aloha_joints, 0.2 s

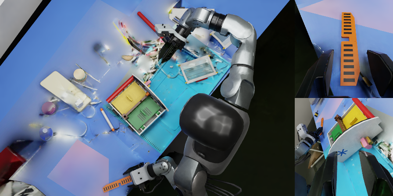R joints -56 -78 47 14 81 43 68, 266 -152 161, 11 89 -44, 57 -42 -71, 26. L joints 25 24 -20 -24 -34 -14 68, 139 275 14, 51 71 -48, 81 -59 -2, 42. Camera 130 154 1206, 10 -15 -98, -84 -55 0
[0.430, 0.424, -0.346, -0.411, -0.591, -0.239, 1.180, 0.51, -0.986, -1.367, 0.824, 0.250, 1.415, 0.745, 1.193, 0.31]

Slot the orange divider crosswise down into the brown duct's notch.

[0.408, 0.432, -0.319, -0.376, -0.620, -0.243, 1.156, 0.53, -0.986, -1.367, 0.824, 0.250, 1.415, 0.745, 1.193, 0.31]
